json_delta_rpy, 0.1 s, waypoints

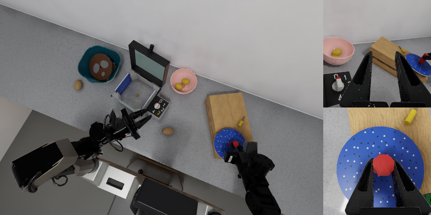R 341 -255 170, 68 24 -69, 32 -95 -1, 24. L 300 139 289, 79 -61 5, -58 -73 35, 31. Camera 204 38 907, 22 9 -97, 38 -92 0

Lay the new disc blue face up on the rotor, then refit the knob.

{"right": {"position": {"x": -1.9, "y": -0.2, "z": -8.3}, "rotation": {"roll": 0.2, "pitch": 0.0, "yaw": 0.0}, "grip": 0.18}, "left": {"position": {"x": 0.3, "y": 0.4, "z": -0.6}, "rotation": {"roll": 0.0, "pitch": 0.1, "yaw": 0.1}, "grip": 0.32}}
